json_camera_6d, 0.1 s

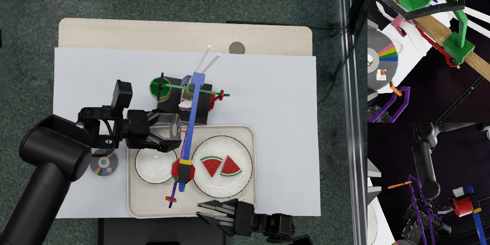R 50 214 709, -93 -29 -24, 20 -92 35, 13. L -21 19 726, 93 3 36, 23 71 -67, 80. Camera 867, 8 -6 -100
{"right": {"position": [0.050, 0.214, 0.709], "rotation": [0.315, -0.275, -0.908, 0.196, -0.918, 0.346], "gripper": 0.013}, "left": {"position": [-0.021, 0.019, 0.726], "rotation": [0.274, -0.706, -0.653, 0.230, 0.707, -0.669], "gripper": 0.080}}

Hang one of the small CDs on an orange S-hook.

{"right": {"position": [0.050, 0.214, 0.709], "rotation": [0.315, -0.276, -0.908, 0.196, -0.917, 0.346], "gripper": 0.014}, "left": {"position": [-0.014, 0.021, 0.734], "rotation": [0.277, -0.705, -0.653, 0.229, 0.708, -0.668], "gripper": 0.063}}
